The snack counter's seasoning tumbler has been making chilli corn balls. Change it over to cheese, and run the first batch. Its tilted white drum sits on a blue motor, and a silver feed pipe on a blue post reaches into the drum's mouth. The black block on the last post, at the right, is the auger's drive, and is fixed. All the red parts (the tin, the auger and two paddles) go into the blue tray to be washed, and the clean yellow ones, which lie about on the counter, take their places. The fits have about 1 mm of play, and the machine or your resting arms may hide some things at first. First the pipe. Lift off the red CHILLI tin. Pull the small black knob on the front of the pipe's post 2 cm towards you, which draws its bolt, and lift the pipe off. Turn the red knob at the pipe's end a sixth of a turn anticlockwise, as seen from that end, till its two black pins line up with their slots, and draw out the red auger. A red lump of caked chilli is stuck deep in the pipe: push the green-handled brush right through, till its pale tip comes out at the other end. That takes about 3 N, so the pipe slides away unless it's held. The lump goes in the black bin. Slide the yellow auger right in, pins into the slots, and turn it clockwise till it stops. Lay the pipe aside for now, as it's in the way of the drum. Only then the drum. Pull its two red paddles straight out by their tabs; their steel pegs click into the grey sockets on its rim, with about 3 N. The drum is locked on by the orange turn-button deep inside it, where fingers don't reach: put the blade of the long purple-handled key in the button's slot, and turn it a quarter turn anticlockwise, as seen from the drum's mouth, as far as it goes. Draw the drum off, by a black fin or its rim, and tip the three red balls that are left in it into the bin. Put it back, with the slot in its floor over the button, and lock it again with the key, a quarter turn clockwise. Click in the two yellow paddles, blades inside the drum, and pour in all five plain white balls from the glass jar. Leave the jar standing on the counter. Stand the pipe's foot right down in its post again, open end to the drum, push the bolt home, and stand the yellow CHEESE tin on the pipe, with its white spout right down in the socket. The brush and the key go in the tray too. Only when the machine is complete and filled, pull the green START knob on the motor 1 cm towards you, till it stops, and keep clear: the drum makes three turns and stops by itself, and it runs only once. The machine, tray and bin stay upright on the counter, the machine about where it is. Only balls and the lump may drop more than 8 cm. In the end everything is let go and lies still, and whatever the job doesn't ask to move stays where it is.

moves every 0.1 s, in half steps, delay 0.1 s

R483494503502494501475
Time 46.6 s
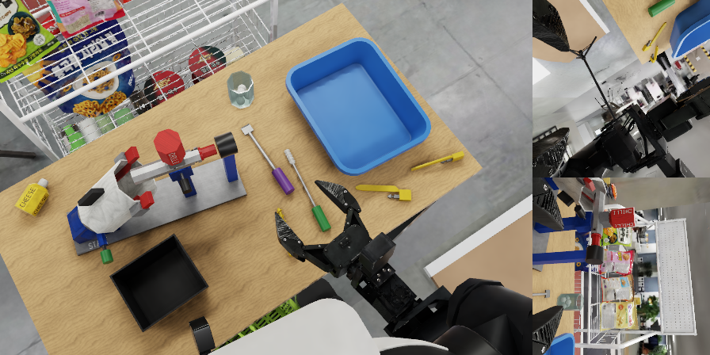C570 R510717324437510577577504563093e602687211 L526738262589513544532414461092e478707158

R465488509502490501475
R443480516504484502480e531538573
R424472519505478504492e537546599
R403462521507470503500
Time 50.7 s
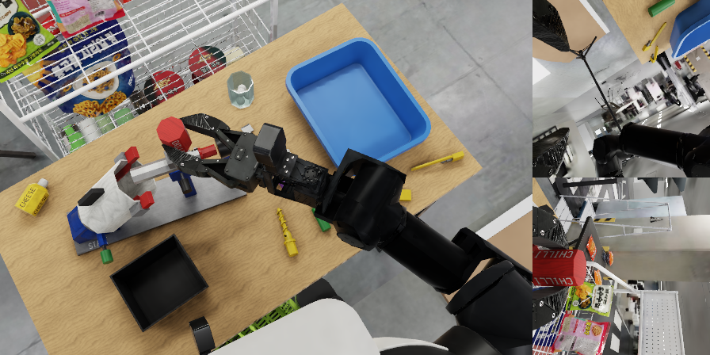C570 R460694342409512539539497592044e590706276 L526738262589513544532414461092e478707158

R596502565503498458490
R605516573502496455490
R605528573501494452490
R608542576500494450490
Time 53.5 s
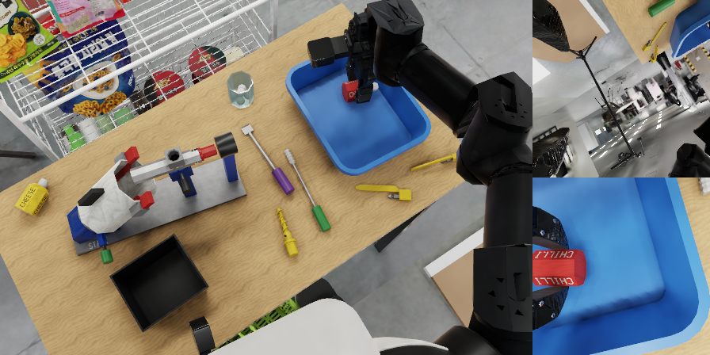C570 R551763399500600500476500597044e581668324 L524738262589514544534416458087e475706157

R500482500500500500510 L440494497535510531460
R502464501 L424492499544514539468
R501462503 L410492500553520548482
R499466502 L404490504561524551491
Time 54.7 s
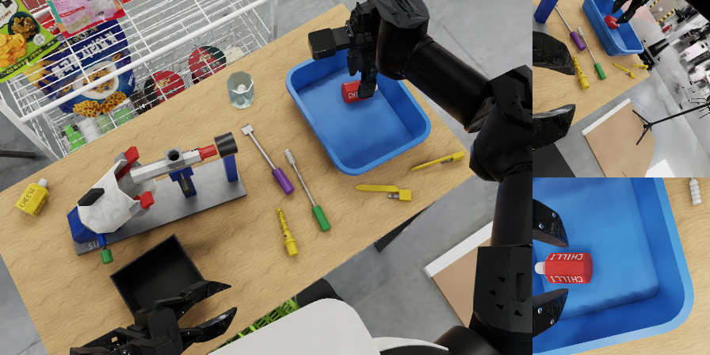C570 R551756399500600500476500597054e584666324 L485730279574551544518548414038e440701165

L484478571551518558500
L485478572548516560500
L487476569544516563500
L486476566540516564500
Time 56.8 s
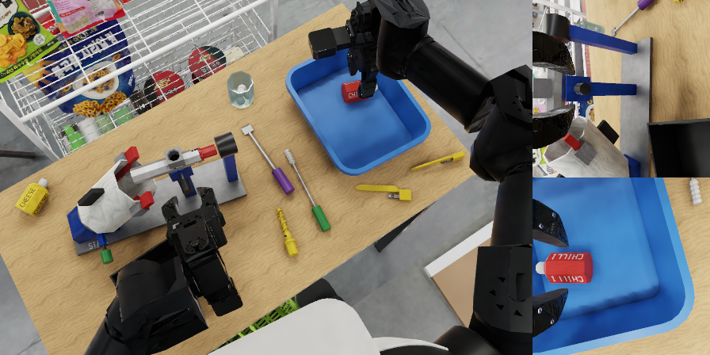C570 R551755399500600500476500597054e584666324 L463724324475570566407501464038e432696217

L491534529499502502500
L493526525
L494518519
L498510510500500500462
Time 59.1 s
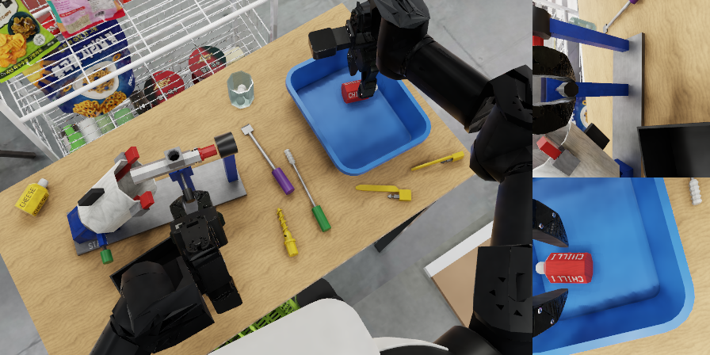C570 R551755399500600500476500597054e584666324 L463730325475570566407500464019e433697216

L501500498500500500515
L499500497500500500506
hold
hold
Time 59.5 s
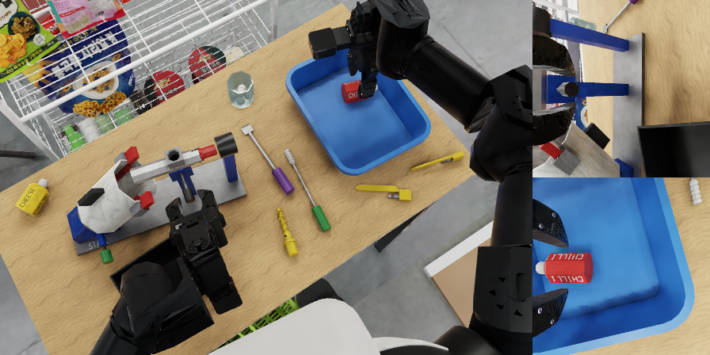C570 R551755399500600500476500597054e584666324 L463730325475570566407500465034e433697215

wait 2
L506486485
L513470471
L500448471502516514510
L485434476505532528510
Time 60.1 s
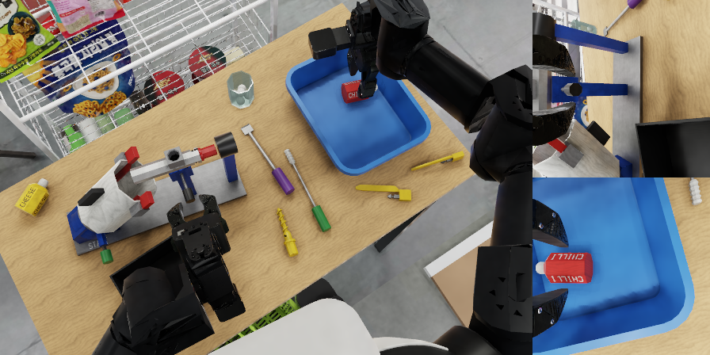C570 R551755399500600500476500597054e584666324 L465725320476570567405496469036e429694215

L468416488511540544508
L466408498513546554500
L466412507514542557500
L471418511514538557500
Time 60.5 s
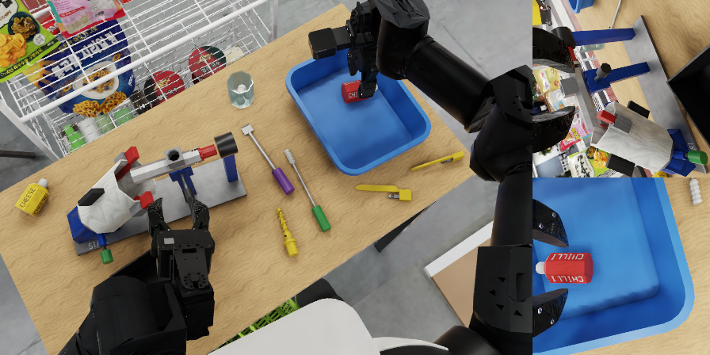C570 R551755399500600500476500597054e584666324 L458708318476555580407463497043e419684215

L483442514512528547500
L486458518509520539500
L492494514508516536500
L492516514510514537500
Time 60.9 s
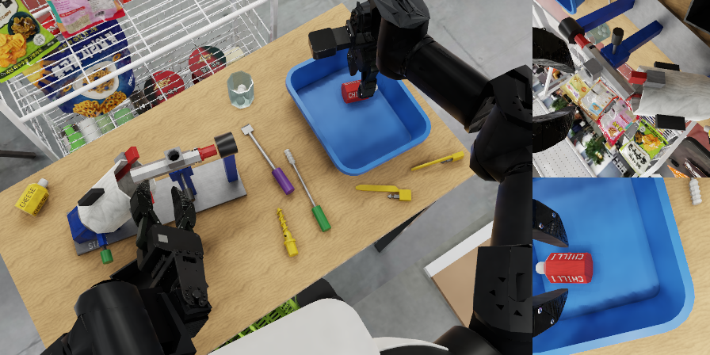C570 R551755399500600500476500597054e584666324 L455700321475542587421439507043e414676217

L497548507508518545500
L497556507511520555500
L497568501511518564500
L496574500513516569500
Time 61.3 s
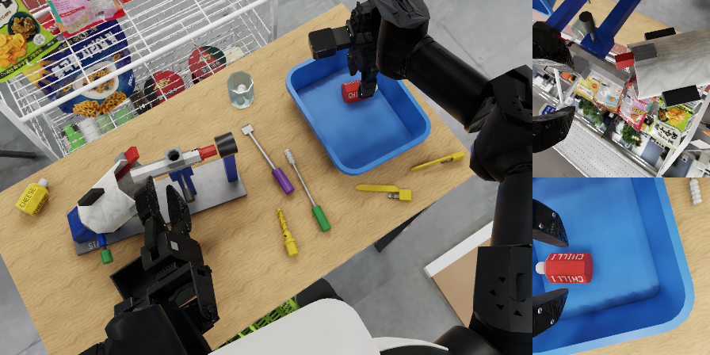C570 R551755399500600500476500597054e584666324 L453708324473521594455411507043e414675218

L499568502511512564500
L498560504509508559500
L499538506507506543500
L498528504505504528500
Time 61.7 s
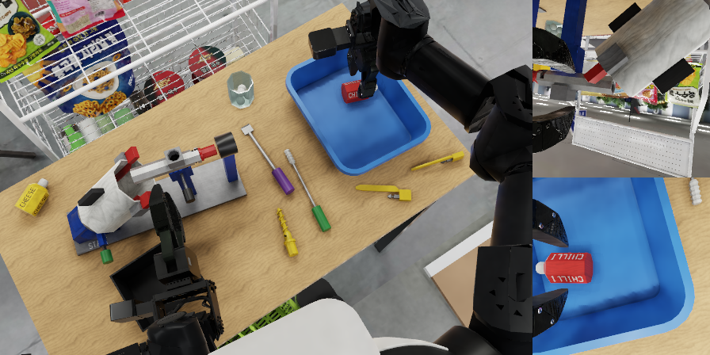C570 R551755399500600500476500597054e584666324 L453719325474504597491400502043e417676223

L498508505504500515500
L501504503
hold
hold
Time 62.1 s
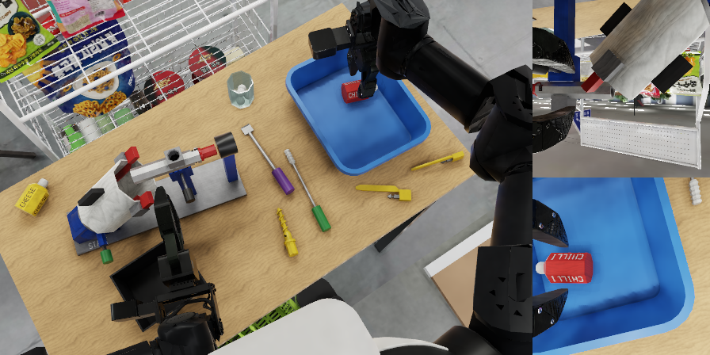C570 R551755399500600500476500597054e584666324 L453721325475500597500400500043e419677225

L498498504
L498498504
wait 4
L496498518
L492498534
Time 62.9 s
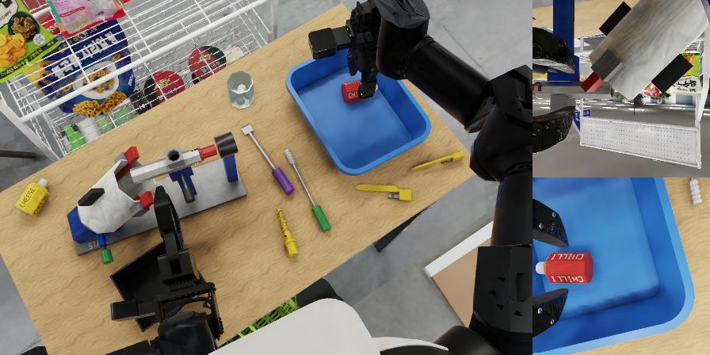C570 R551755399500600500476500597054e584666324 L452721326475500597500400500043e419677226

L487496544
L484498550
L488500541
L491500529
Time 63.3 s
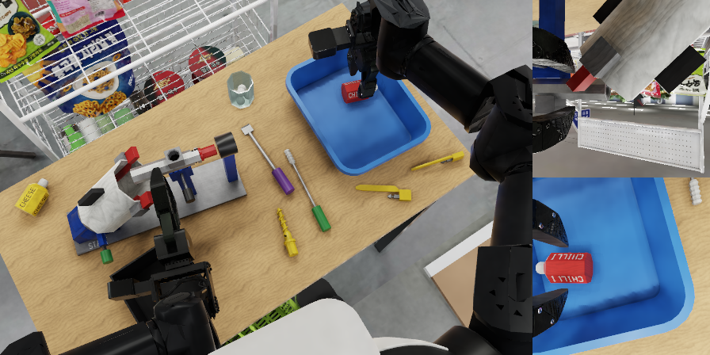C570 R551755399500600500476500597054e584666324 L450721335475499597500400499044e420675230

L496504514500502500460
L498502504500502500460
L499504497497500501466
L497502497499500502473
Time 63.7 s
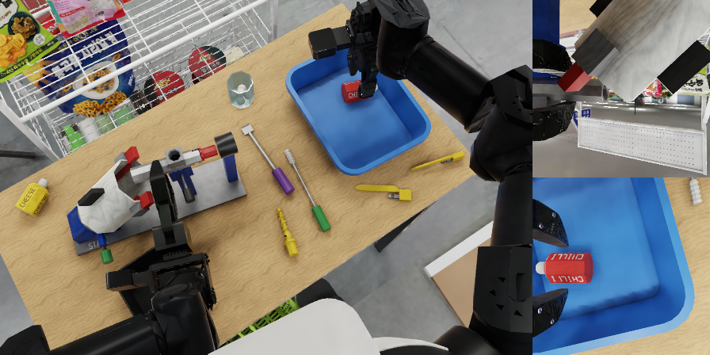C570 R551755399500600500476500597054e584666324 L450721338475499597500400499028e421673232

L499502497500500500473
L499502497500500500473
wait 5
L498484499
L498466499
R488490484499498502486 L499448502
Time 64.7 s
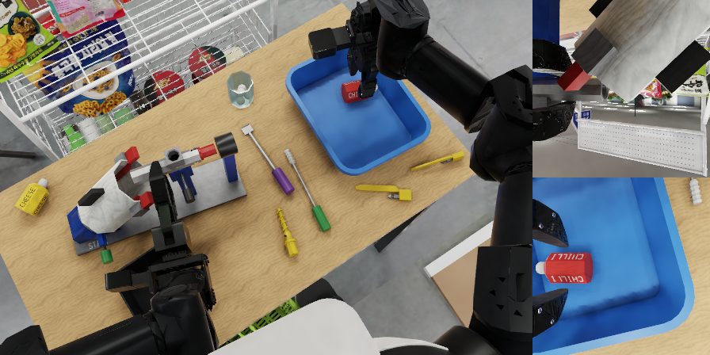C570 R551755399500600500476500597054e585666324 L449720337475501597500400501028e420672232

R477478468496498505486 L498442504
R454462447491496509490 L499438502499500497490
R440452432491494511500 L502436501496502494490
R426444415488492512500 L507450490492504488490
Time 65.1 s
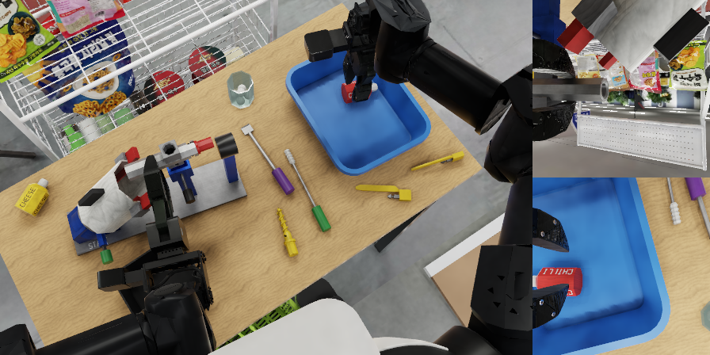C570 R546750391496600496475503597042e590665323 L449710336476503597498400503028e417667231

R421442402486492516500 L508472477488504484490
R416446399486492518500 L514492458478504475490
R418450398486492516500 L520500445474506469490
R417452395486490518500 L526502431468506464490
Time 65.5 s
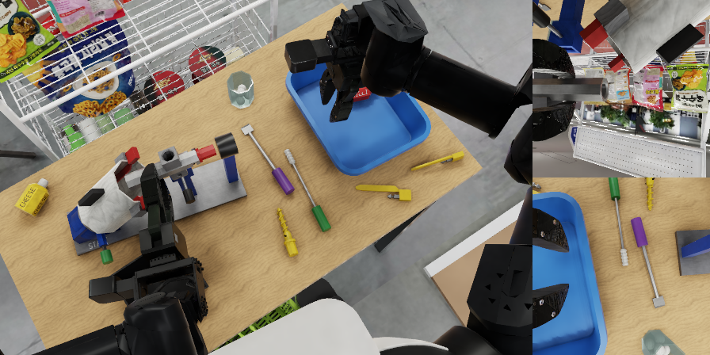C570 R530739371486598485471510595041e596663321 L452708329480520596483403517028e411660226

R419452396486490518500 L528508418463504460490
R419452396486492518500 L529520419463500460490
R415452395486492518500 L527538420461498461490
R417452395487492518500 L525558434460496462490
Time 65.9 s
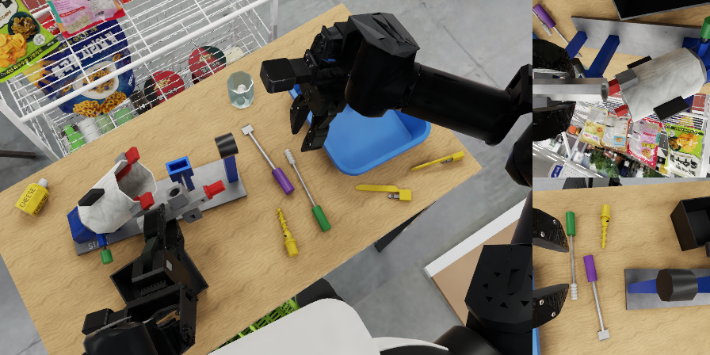C570 R514729350475593474464516592041e597664320 L457715311492552585458421544028e404655215

R417452395487492518500 L517570451463492466490
R419452396487492518500 L510568467467492475490
R420452399487492518500 L505558474474494480490
R432462413489494515500 L506538487484496486490
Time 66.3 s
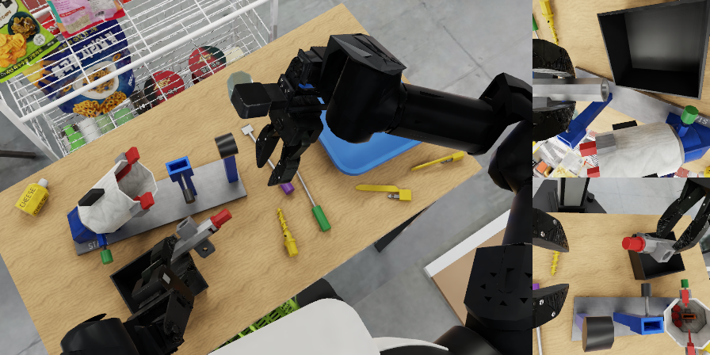C570 R497719329465586464457520588041e592669320 L461730300503574568440447560028e403656210

R441474426492496512500 L502526490488496492490
R460492447494496508500 L503512497493498495490
R472502464495496507500 L505500504
R486504483 L502496505
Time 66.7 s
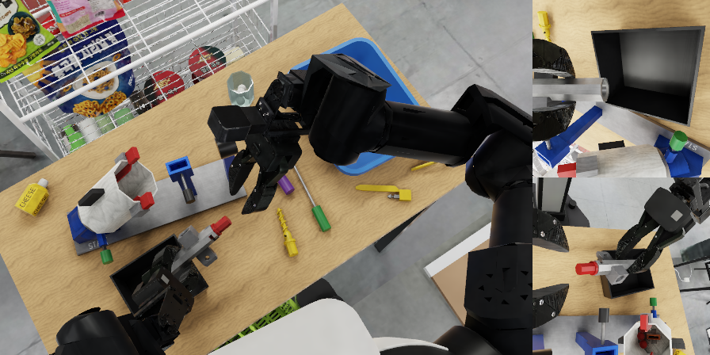C570 R487715316460581458453521586041e586674320 L461735297505578562436455563028e403657209

R494500493 L502496505
L502496505
L502496505
L502496505
L502496505
L503496503
L503496503
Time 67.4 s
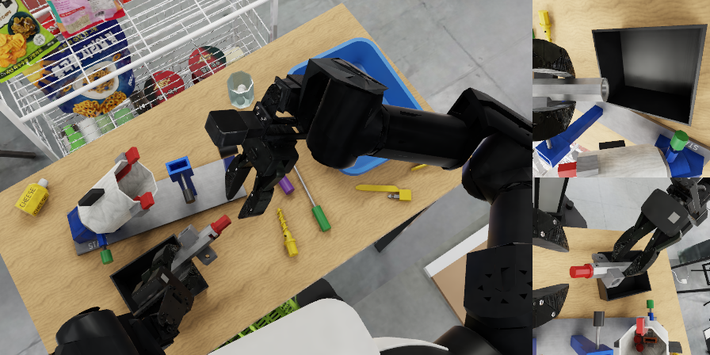C570 R485716314459581457453521586041e585675319 L462735298506578562436455563028e403657209

hold
hold
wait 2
R491516496497496501500
R483530495492492503500
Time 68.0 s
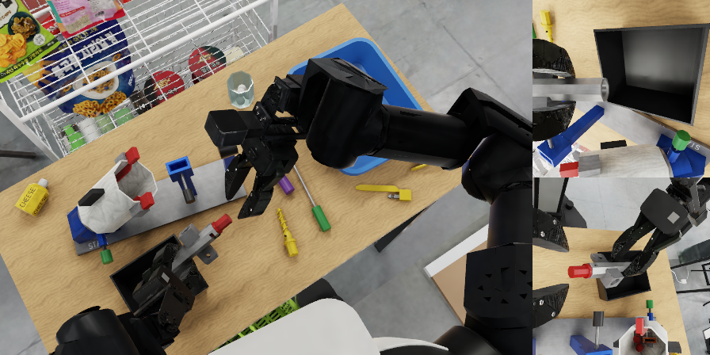C570 R484716314459580456451521585041e584676319 L462735298506578562436455563028e403657209

R482544487493494501500
R480550480
R484542477
R491532481
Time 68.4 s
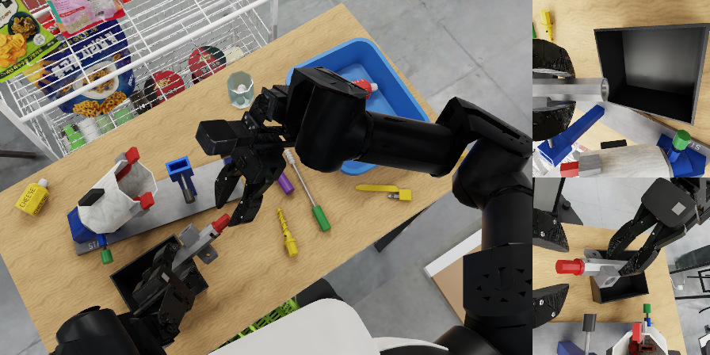C570 R480724311459578453449523583041e582679317 L462735298506578562436455563028e403657210

R497516492499500497460
R500508496499498497460
R500504500500500500470
R503502499500500500482
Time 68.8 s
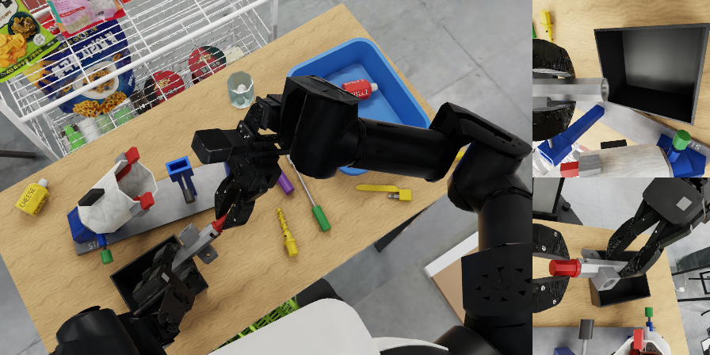C570 R479726310460578452449524583018e581680317 L462735298506578562436455563028e403657210

R503502499500500500482
R503502499500500500482
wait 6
R502502501516494509490
R499502502529488519490
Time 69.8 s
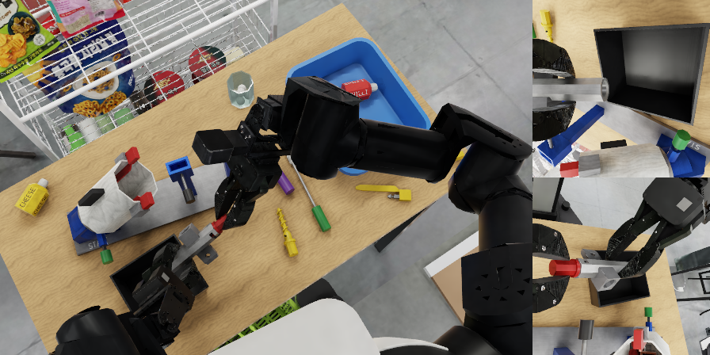C570 R479726310458579455447518583018e584680316 L462735298506578562436455563028e403657210

R499502502543482530490
R499502502553478539490
R503502499556476540490 L503500497
R503502499556478540490 L503500497
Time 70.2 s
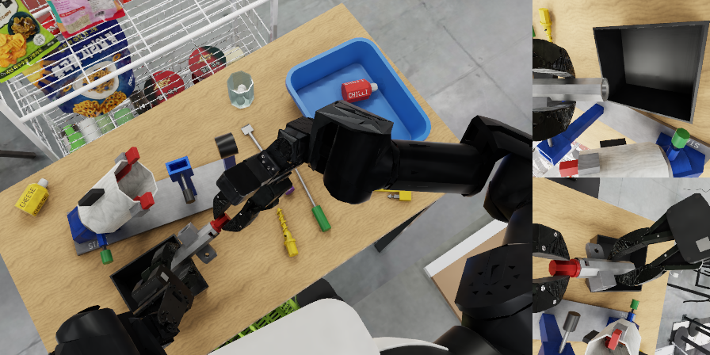C570 R478726310444579474436479574018e596679312 L461735298505578562436455562028e403657210

R503502499549480537490 L503502497
R504502500544480533490 L503502497
R510500502529488519490 L503502497
R514500504514494508490 L502502495
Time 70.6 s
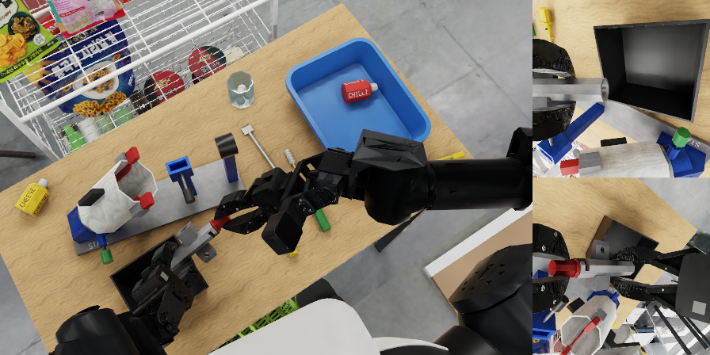C570 R478726311427568491438440551018e611673307 L462734299506578563436455562028e403657210

R518494514507498503490
R524492519
R534488528
R542484534
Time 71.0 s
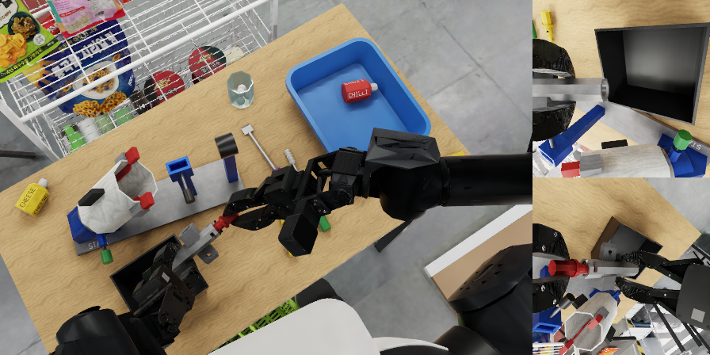C570 R483724313425566492439436547018e616666306 L462734298506578562436455563028e403657209

R552478545
R561474551
R550480544
R536488531
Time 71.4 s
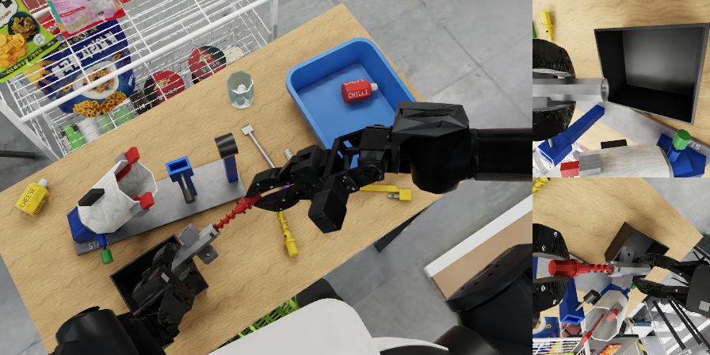C570 R493720321425566492439436547019e622652307 L462734298506578562436455563028e403657209

R516496514
R506500507
R500500500
hold
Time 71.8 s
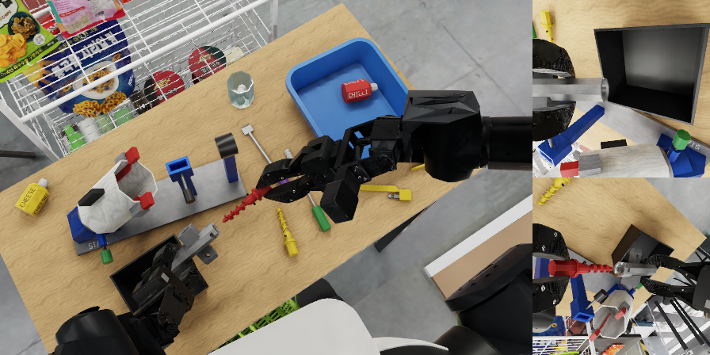C570 R497719324426566493439436547019e623644307 L462734298506578562436455563028e403657209

hold
R513504515495508502490
R529508528489516504490
R556522547485526504490
R572528556480532506490
R593538567472542505490
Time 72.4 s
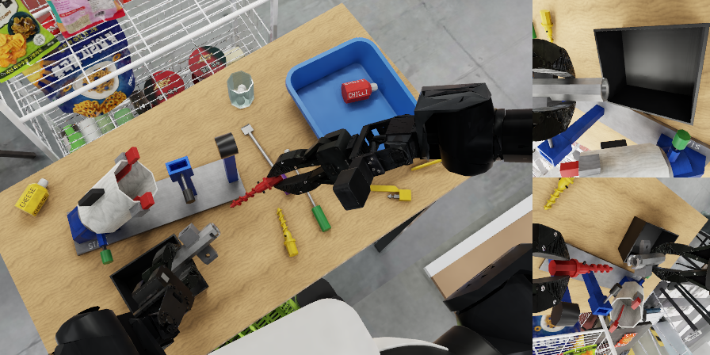C570 R504720331421562498450438561019e624636307 L462734298506578562436455563028e403657209

R605542575465548504490
R614548579464550502490
R613548581465550500490
R610550582466550498490
